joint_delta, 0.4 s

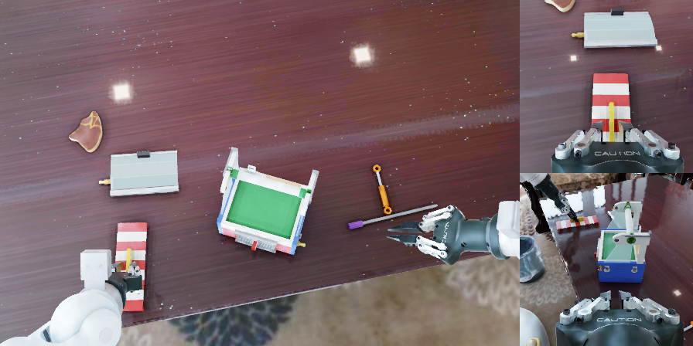R joints -8 2 -49 107 54 -3 -38, 399 -234 178, 33 69 -64, 90 -44 0, 12. L joints -5 -27 72 -108 -104 17 -41, 467 243 30, 49 -8 -87, -16 -99 0, 23. Camera 183 38 1148, 35 -7 -93, -19 -98 0

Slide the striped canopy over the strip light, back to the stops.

R500500500500500500500501 L500498500501500499500477
